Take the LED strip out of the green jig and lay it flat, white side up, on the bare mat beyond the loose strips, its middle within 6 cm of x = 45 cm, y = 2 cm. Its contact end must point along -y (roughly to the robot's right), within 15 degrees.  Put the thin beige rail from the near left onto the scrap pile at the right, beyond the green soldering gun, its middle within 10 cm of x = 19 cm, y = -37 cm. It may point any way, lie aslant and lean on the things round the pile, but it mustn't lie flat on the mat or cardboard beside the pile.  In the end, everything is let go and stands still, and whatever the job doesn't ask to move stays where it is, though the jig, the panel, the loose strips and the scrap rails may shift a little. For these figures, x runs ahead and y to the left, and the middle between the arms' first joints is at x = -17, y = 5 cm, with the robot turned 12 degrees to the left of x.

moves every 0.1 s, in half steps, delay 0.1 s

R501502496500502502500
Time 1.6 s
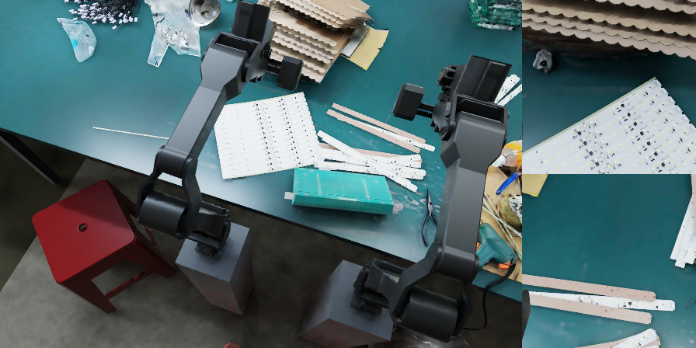C563 R588651367525565572595499468086 L499655399524569569594501466086

R501510485500508510500
R499524471501514522500
R499534455504522534500
R498544443504530542500
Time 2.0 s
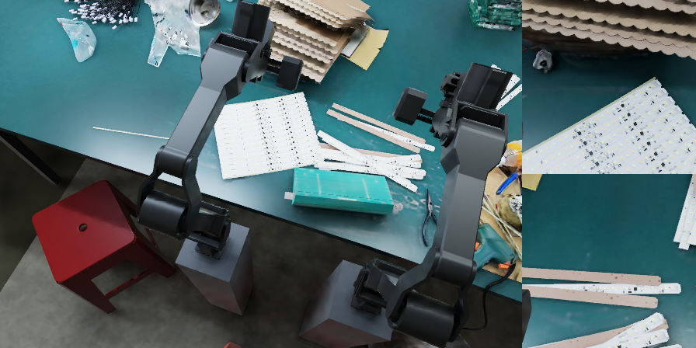C563 R588655361523567570591512459086 L499655399524569569594501466086

R493552438504536550500
R488558433505540554500
R483562432506544558500
R480564433504546561500
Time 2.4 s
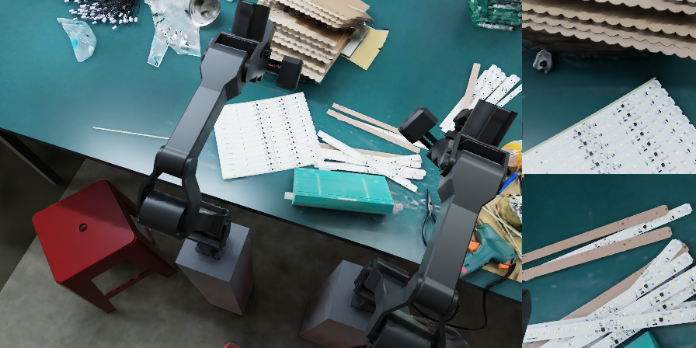C563 R585668346515573567560547435086 L499655399524569569594501466086

R477564438504546561500
R474560445505546556500
R474558453505542552500
R476550461505538546500
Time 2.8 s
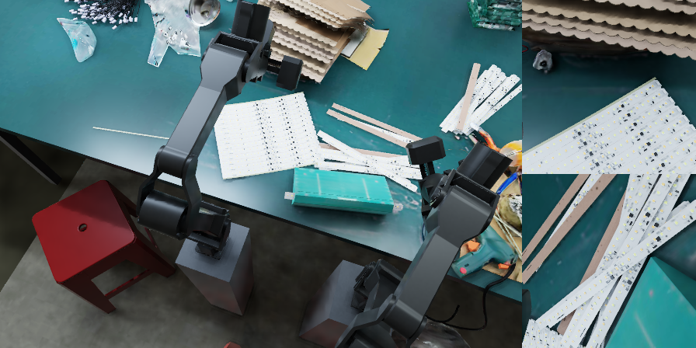C563 R580680336507575566516564425086 L499655399524569569594501466086

R478540468503532538500
R482530478503524530500
R490518486502516518500
R497508495499506506500
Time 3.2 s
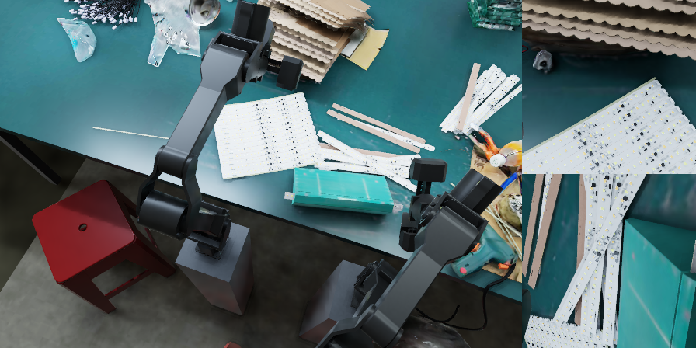C563 R577685332503575566493566425086 L499655399524569569594501466086

hold
hold
hold
hold
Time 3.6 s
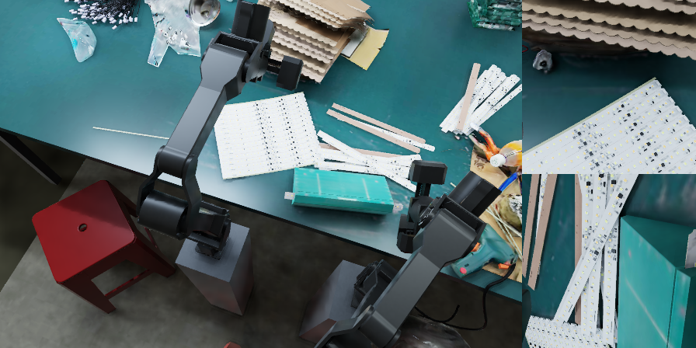C563 R577685331504575566493566425086 L499655399524569569594501466086

R504518501
R510562500501502498500
R512596497501504498500
R507586494
R501540498
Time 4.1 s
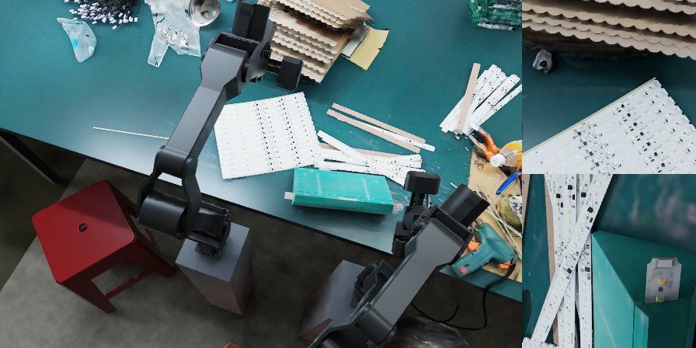C563 R579700331506575566492566425086 L499655399524569569594501466086

R500508500
hold
hold
hold
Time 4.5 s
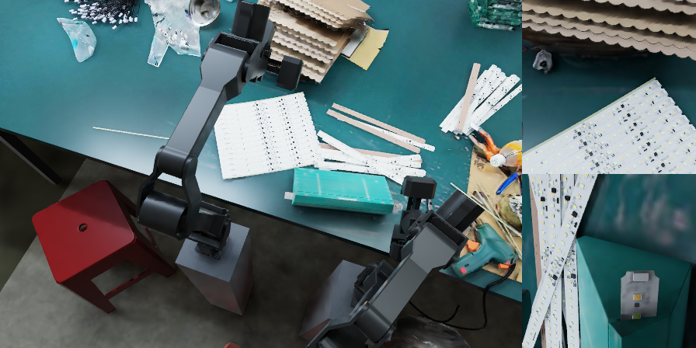C563 R579700331505575566492566426086 L499655399524569569594501466086

hold
R500504502500502500460
R500506502500502498460
R501508504500502498462
R503508503500502500484
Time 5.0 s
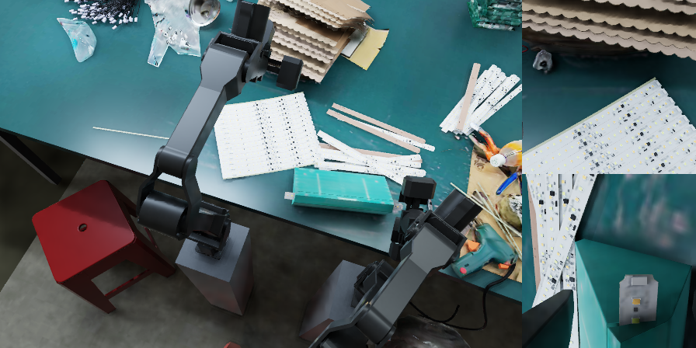C563 R579702331507575566492566425032 L499655399524569569594501466086

R500506502500500500505
R500506502
R500508502
R501510504498502500500
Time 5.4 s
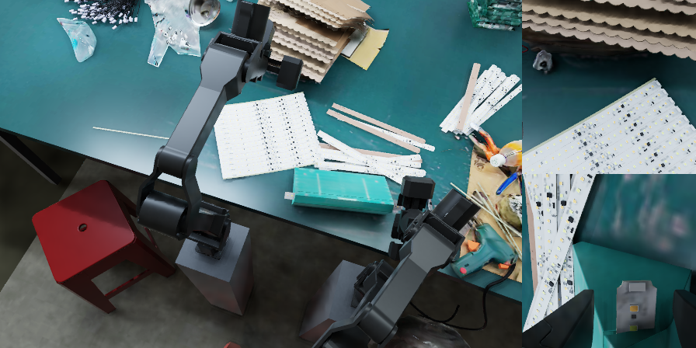C563 R579703332507575566492566425033 L499655399524569569594501466086

R501510504
R500506502
R502502500500502500475
R500500500500500500475
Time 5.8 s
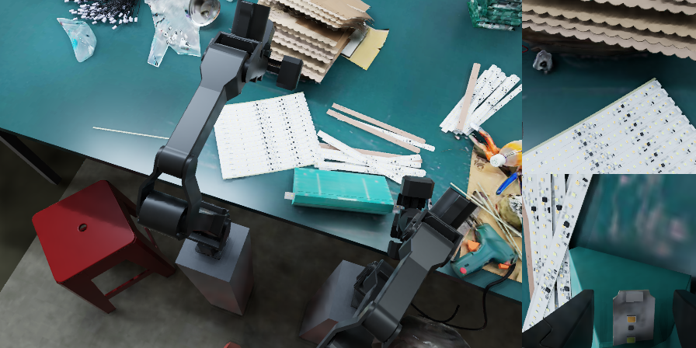C563 R580704332508575565491566425017 L499655399524569569594501466086

R500500500500500500488
R498500500500500500495
R498502500500500500495
R500502498500500500495
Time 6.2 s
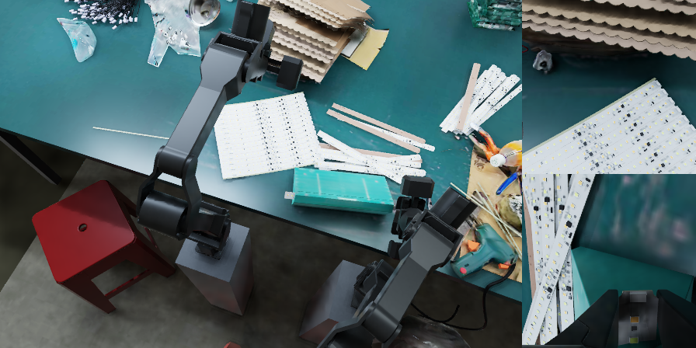C563 R580704333508575566491566425013 L499655399524569569594501466086

hold
hold
hold
hold
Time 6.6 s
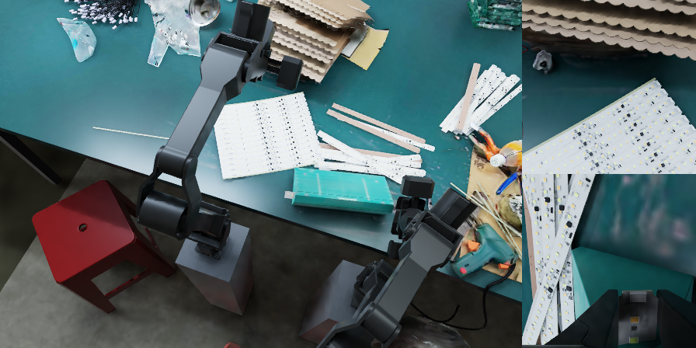C563 R580704333508575566491566426013 L499655399524569569594501466086

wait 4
R500494508
R502488516
R504478524
R506468534
R505458544
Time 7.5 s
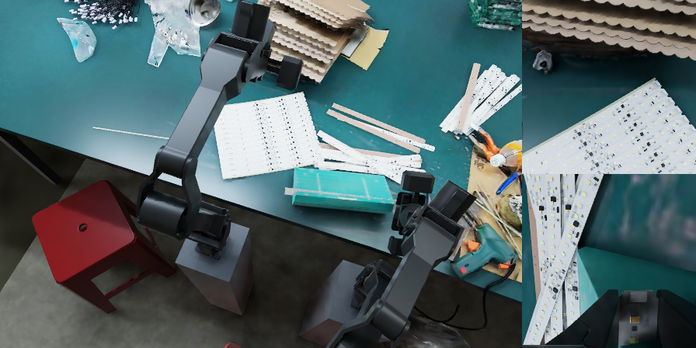C563 R580701336507576565491565425013 L499655399524569569594501466086

R507454548
R506468532
R503486512
R500498502
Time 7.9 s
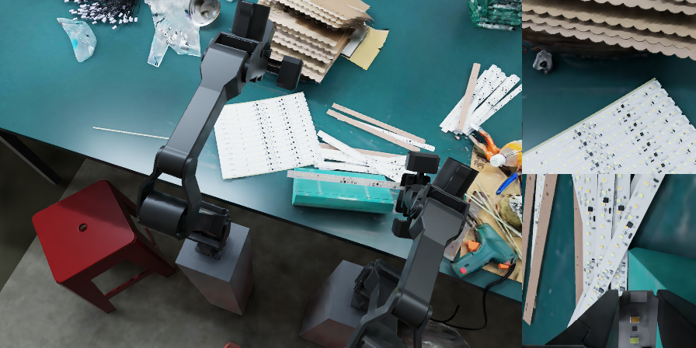C563 R581695342508576565491565425013 L499655399524569569594501466086

R499496504
R501496504
R500496502
hold
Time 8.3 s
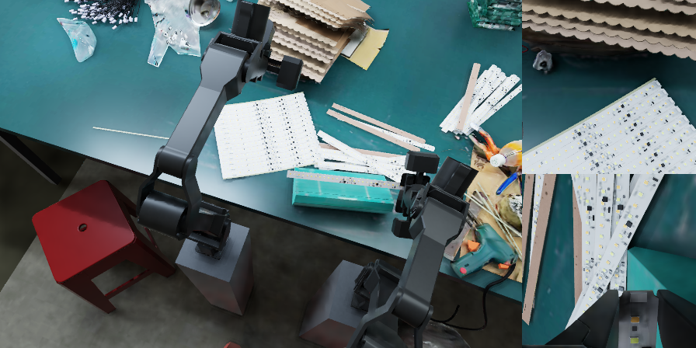C563 R581695342508576565491565425013 L499655399524569569594501466086

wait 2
R503498503
R506492509498502500490
R512484518497504503490
R521478526495506503504
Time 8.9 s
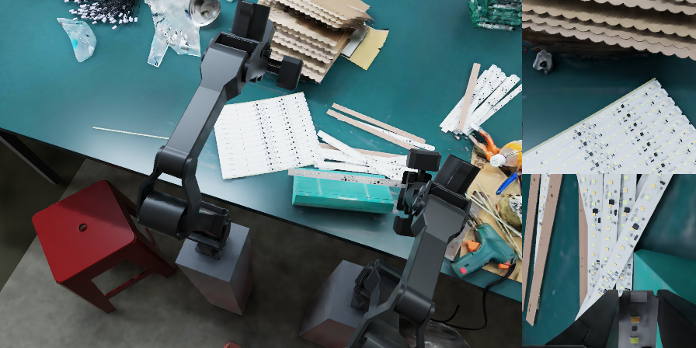C563 R583693345508577564489564424013 L499655399524569569594501466086

R527472535493506504500
R534470545493508504500
R540470554493510504490
R544474563491512504490
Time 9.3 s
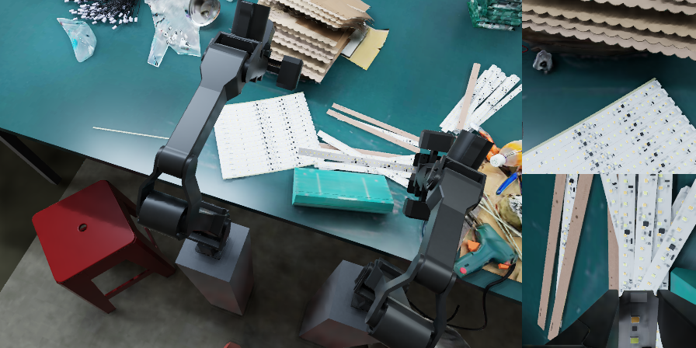C563 R590687355509580559483560422013 L499655399524569569594501466086

R550476572489512505490
R552486580489512505504
R556496585489514505500
R557508591487514505500
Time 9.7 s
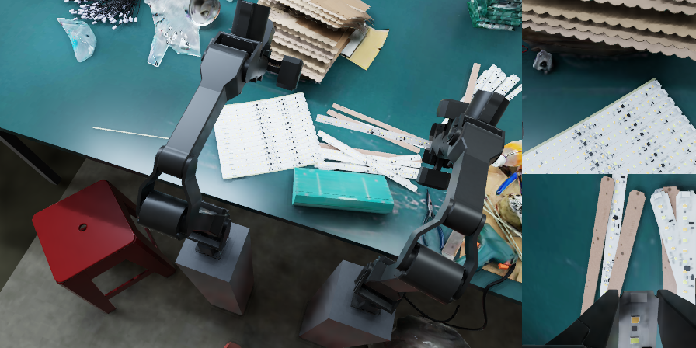C563 R601685371512585551474553419013 L499655399524569569594501466086

R558518593487514505490
R557528591488514503490
R552540588488514503504
R547550585488514501500
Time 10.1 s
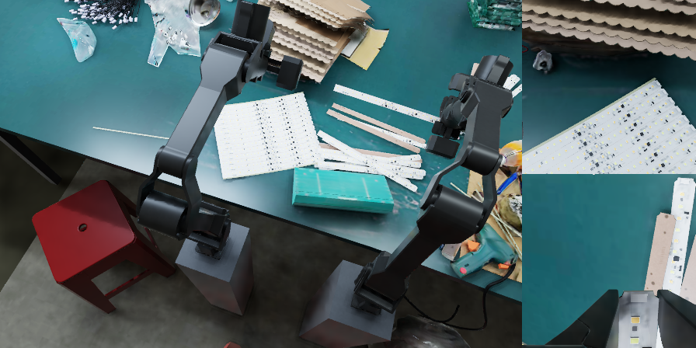C563 R612692389514590542465544418013 L499655399524569569594501466086

R542558580490514500500
R538564573490514500490
R534566564492512502490
R527566553492510502504
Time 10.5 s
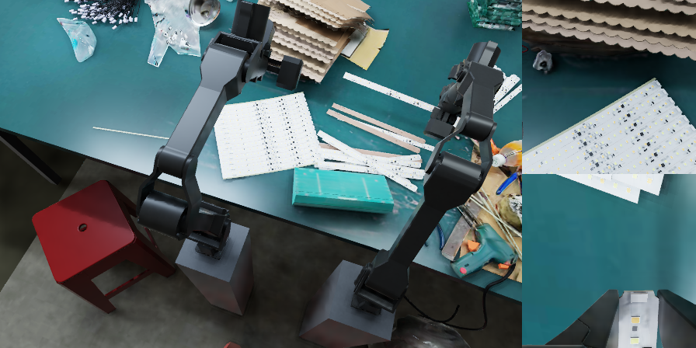C563 R619706403517592535457538418013 L499655399524569569594501466086

R525562543492510500500
R519556535494508499500
R512548526494506499490
R509538518496504499490
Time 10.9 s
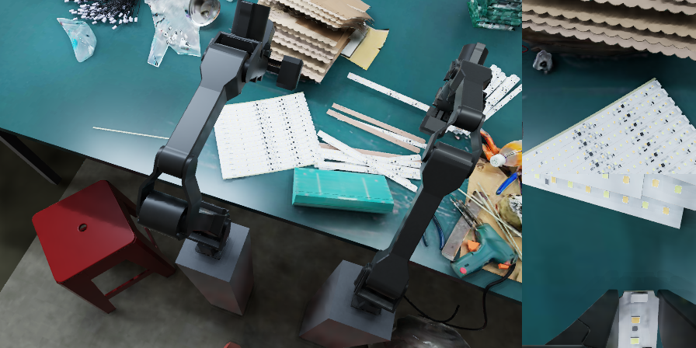C563 R622716409518594529453535419013 L499655399524569569594501466086

R507520511498504500504
R502510501
hold
R500502498500500500490
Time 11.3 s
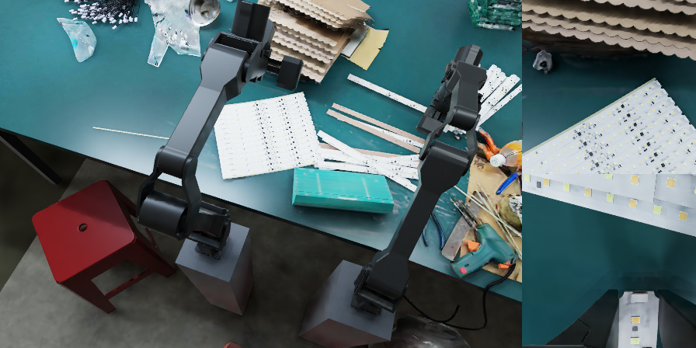C563 R622719410519594528452534419013 L499655399524569569594501466086

hold
R500500500500500500504
hold
hold
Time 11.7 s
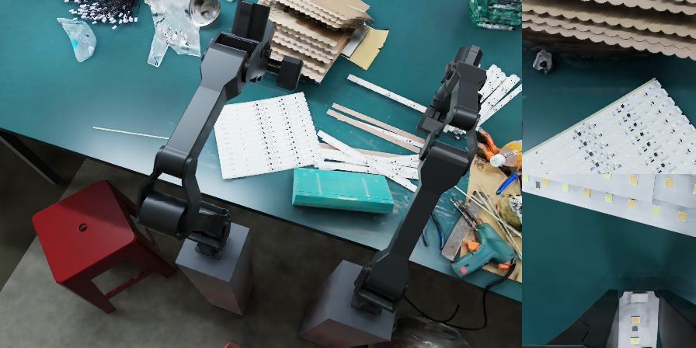C563 R622718410519594528452534419013 L499655399524569569594501466086

R502500500500500500490
hold
R502502500500500500504
R500508500
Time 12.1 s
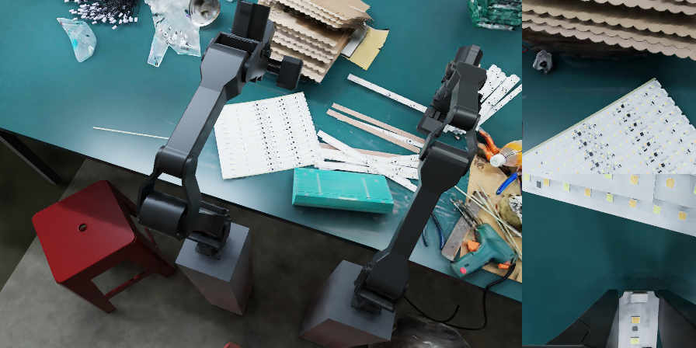C563 R622719410519594528452534419013 L499655399524569569594501466086

R500508500
R500508500500500500490
R500508500
R498508500500500500504
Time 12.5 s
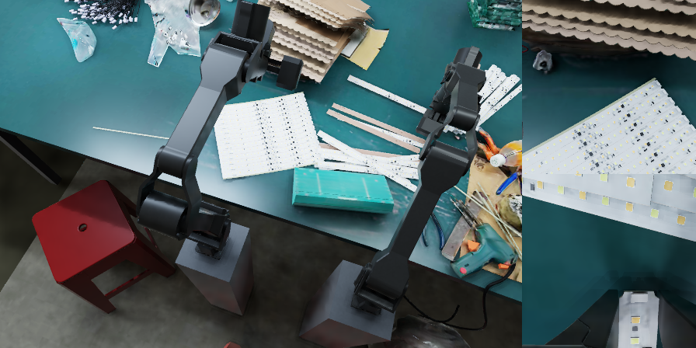C563 R622720410519594529452534419013 L499655399524569569594501466086

R498508499
R500500500
R500500500500500500490
hold
